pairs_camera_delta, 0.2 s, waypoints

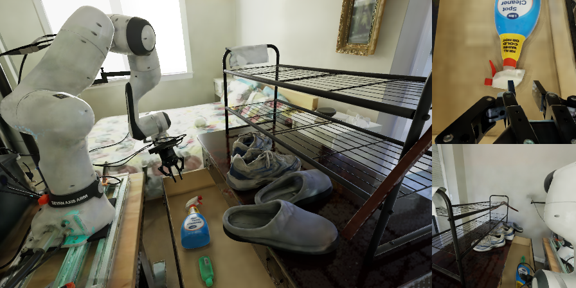R -183 167 1016, 42 90 -10, -90 41 -13, 29. Camera 427, -7 -91 -42

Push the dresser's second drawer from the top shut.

position x=-59 y=-17 z=+14 rotation rx=+3.9 ry=+3.2 rz=-4.9 grip=-18
